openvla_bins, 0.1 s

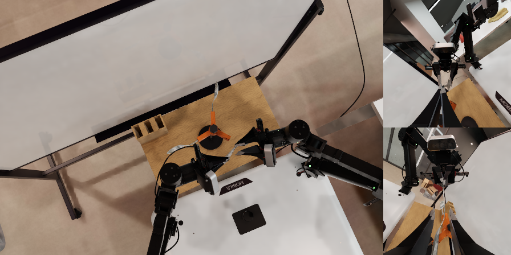R 155 66 1207, -97 26 -1, -22 -85 -47, 31. L 101 100 1165, 94 -32 14, 22 84 50, 2. Camera 1473, 0 -16 -99

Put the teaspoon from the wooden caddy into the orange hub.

126 129 128 128 128 128 87 128 128 128 128 128 128 0
